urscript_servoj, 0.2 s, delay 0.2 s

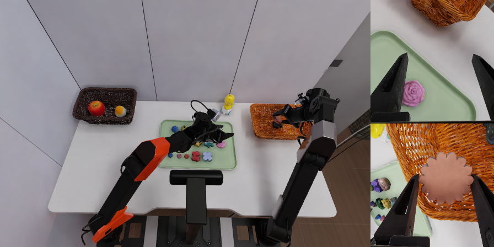R joints -21 131 -132 71 32 13, 456 -407 131, 44 38 -81, -35 -76 -54, 52. L joints -49 131 -97 -12 -14 -17, 383 -159 128, 39 -83 -39, -75 -54 39, 69. Camera -111 29 900, 56 0 -83, 2 -100 2
servoj([-0.3708, 2.2859, -2.2992, 1.2342, 0.5565, 0.2262]) # right
rq_move(115) # right
servoj([-0.8586, 2.2894, -1.7009, -0.2147, -0.2458, -0.2911]) # left
rq_move(68) # left

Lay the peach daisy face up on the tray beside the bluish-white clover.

servoj([-0.2914, 2.1638, -2.2076, 1.2218, 0.7664, 0.4842]) # right
rq_move(228) # right
servoj([-0.8296, 2.2911, -1.6053, -0.5939, -0.3462, -0.4953]) # left
rq_move(65) # left
